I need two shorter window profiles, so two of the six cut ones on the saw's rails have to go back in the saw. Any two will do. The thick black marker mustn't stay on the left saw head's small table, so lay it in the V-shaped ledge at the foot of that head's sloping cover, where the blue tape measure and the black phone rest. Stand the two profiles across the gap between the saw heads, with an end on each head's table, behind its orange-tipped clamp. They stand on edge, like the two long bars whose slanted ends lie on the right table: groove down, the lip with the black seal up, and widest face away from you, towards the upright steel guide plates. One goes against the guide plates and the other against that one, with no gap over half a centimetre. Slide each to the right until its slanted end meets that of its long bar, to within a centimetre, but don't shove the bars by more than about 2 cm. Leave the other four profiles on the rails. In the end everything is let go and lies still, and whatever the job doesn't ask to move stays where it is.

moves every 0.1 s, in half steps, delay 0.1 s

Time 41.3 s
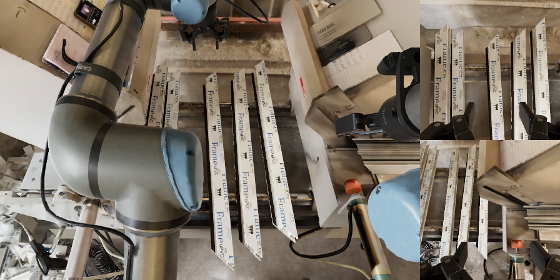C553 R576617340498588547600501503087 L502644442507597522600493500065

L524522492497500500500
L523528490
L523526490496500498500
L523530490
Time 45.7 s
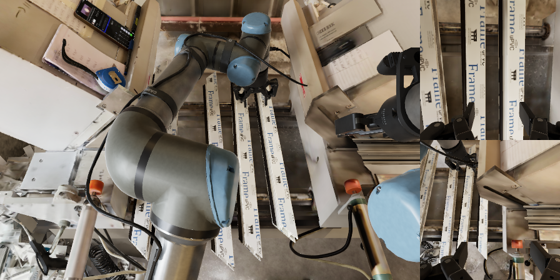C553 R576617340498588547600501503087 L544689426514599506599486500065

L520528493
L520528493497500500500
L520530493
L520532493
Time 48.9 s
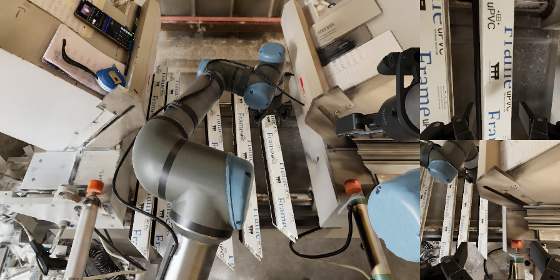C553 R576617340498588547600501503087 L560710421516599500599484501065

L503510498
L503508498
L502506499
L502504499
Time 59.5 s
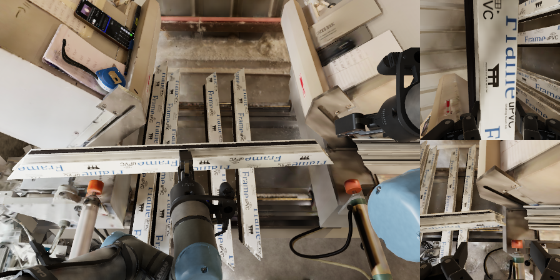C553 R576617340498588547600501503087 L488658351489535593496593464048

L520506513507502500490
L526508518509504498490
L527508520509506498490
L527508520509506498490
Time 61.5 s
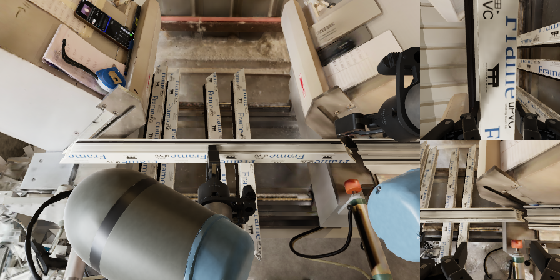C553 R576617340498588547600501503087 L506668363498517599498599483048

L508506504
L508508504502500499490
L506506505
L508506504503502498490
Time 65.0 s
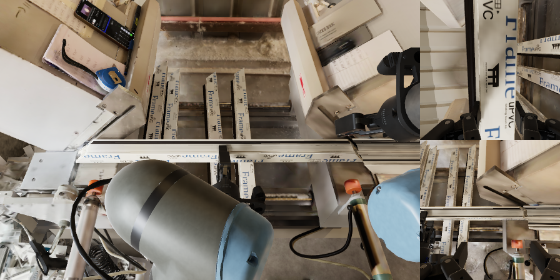C553 R576617340498588547600501503087 L512672366499513599499599487048

L506502501
L506502501
L507502502
L506502501
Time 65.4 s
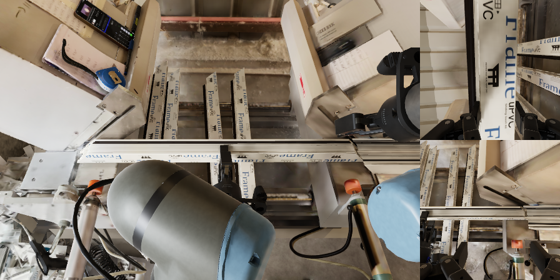C553 R576617340498588547600501503087 L513672366499513599499599487048

L506502501
L506504501
L507502502
L506504501
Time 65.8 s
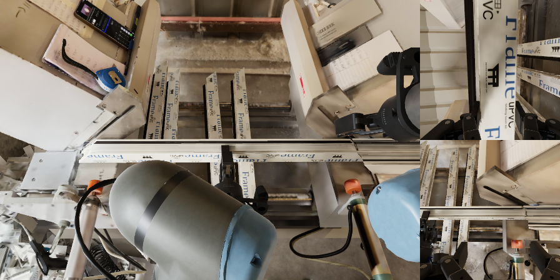C553 R576617340498588547600501503087 L514672367499513599500599487048

L506502501
L504502502
L506502501
L506502501
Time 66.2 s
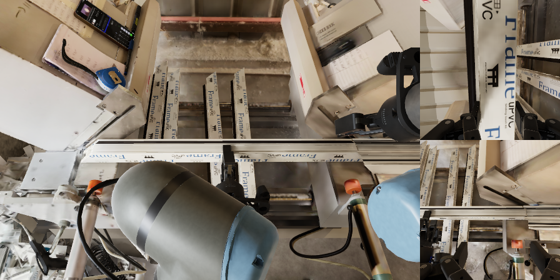C553 R576617340498588547600501503087 L515673367499513599500599487048

L506502501
L506502501
L504502502
L502502503
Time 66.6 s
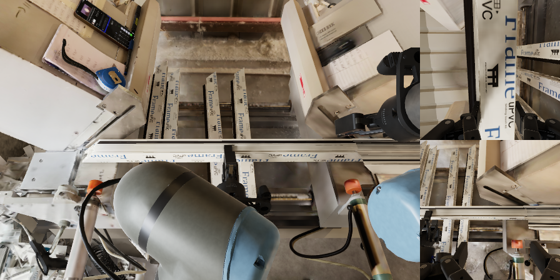C553 R576617340498588547600501503087 L516673367499513599500599487048

L501502504
L501502504
L501502504
L501500504
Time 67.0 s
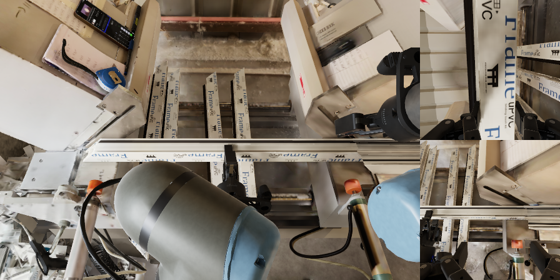C553 R576617340498588547600501503087 L516673367499513599500599487048

L501500504
L499500506
L500500500
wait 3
L499500498500500500517
L499500498500500500517
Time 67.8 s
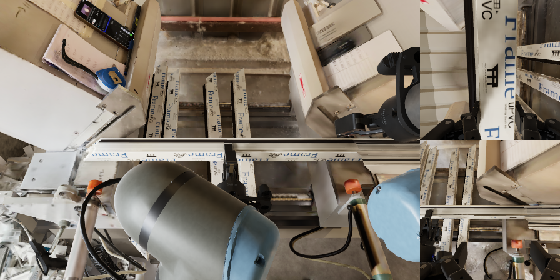C553 R576617340498588547600501503087 L516673368499513599500599487048

L499500498500500500517
L500500500500500500511
hold
hold
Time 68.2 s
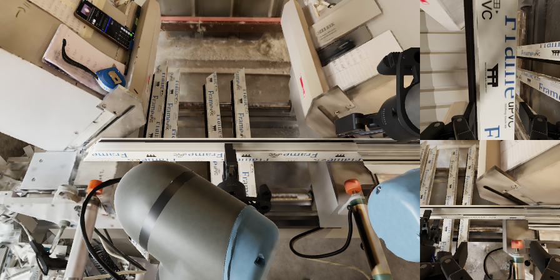C553 R576617340498588547600501503087 L516673367499513599500599487064

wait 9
L500498487
L499496476499498498500
L498492467
L498492467498498497500
L499494476
L494476469491492492500
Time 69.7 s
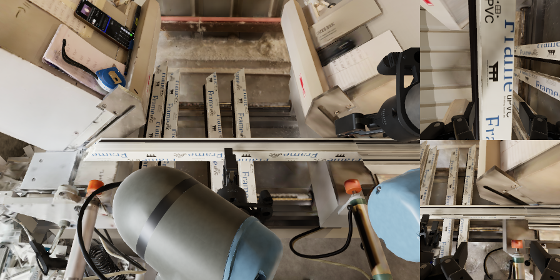C553 R576617340498588547600501503087 L516672361498514599501599486064

L490458460484484485500
L485438466478476477500
L484438485475474476500
L485438504475474476500
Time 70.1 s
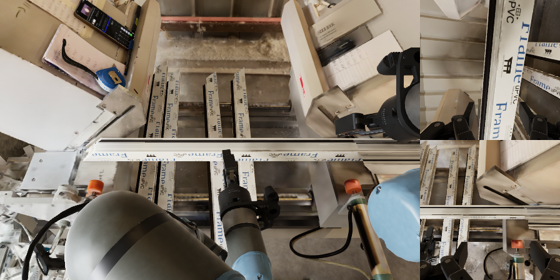C553 R576617340498588547600501503087 L514664357488527595515596474064

L488442504476476475500
L492452516476476475500
L492458523475474474500
L500472530478476477500
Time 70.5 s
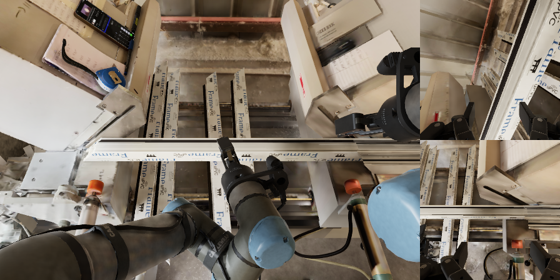C553 R576617340498588547600501503087 L512655359480545587533587463064

L502482529483480480500
L503492530484484485500
L501492522489490488500
L503496520490490490500
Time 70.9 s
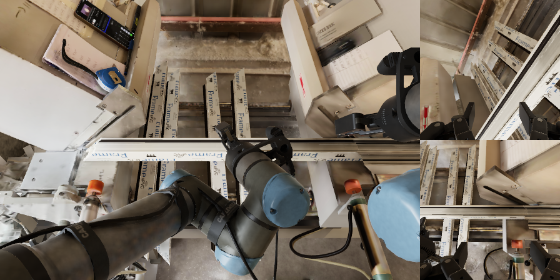C553 R576617340498588547600501503087 L513652364476556579547578459064

L505500524490490490500
L507500532488486487500
L507504532486486488500
L506506531486486488500
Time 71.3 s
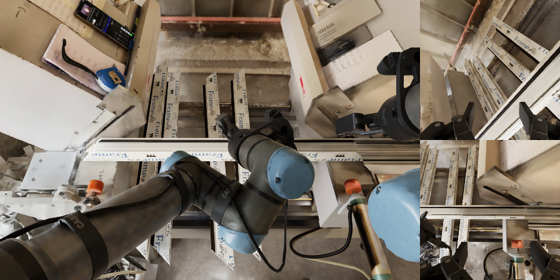C553 R576617340498588547600501503087 L514652369475563573555572458064

L506506531486488488500
L506506531488488487500
L507504532488488487500
L504502522491490492500
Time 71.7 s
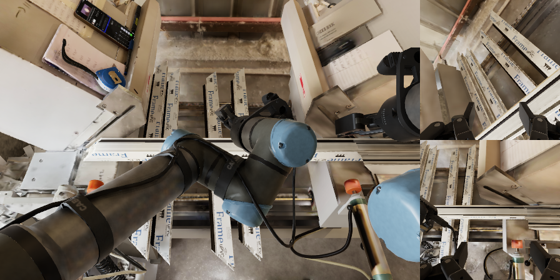C553 R576617340498588547600501503087 L515653374474571566564564457064

L504504522491490492500
L505506524491490492500
L507506532488488487500
L508504531486488488500
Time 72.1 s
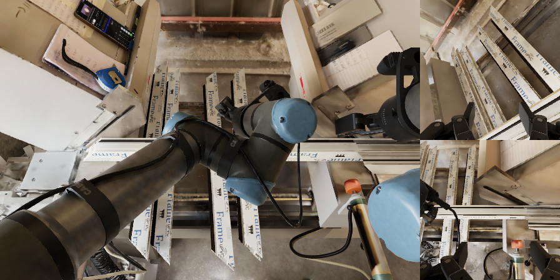C553 R576617340498588547600501503087 L516653378475576560570557457064

L504504519490492493500
L506504521492492493500
L504506522491490492500
L507504532488486487500
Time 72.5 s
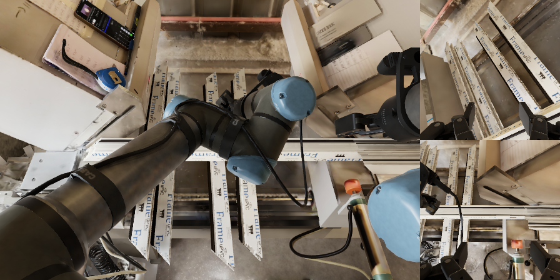C553 R576617340498588547600501503087 L518654383476581554576550458064

L506504531486486488500
L503504520491492492500
L504506522491492492500
L505508524490490490500
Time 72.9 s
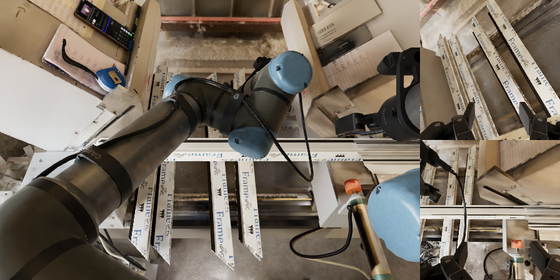C553 R576617340498588547600501503087 L519654387478585547581543460064

L508508531486486488500
L507508530486486488500
L509512528486488488500
L509516528486488488500
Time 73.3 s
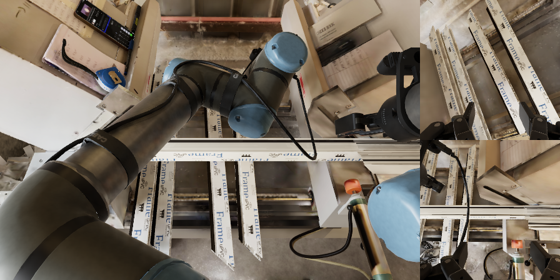C553 R576617340498588547600501503087 L520655392481591538587533464064

L510518527486488488500
L508518527488486487500
L508520524488486487500
L508524521489488488500
